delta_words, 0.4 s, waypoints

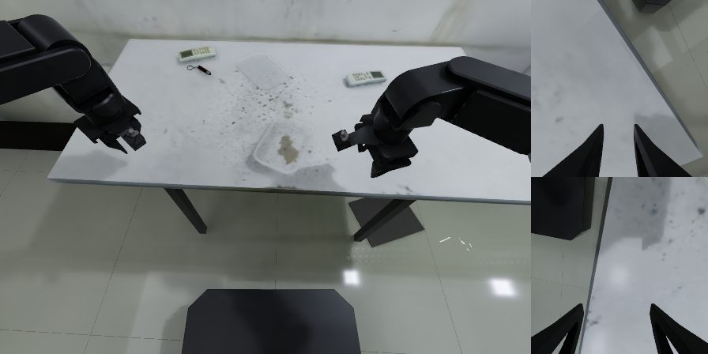R 225 417 284, 0 100 0, -19 0 98, 65. L -300 420 327, -1 100 0, -64 -1 -77, 29. Base. Camera 500, 1 86 50, 100 -1 0

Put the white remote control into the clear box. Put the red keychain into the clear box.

R right 0 tipaway 0 open 2 L right 0 tipaway 0 open 1 B520496500
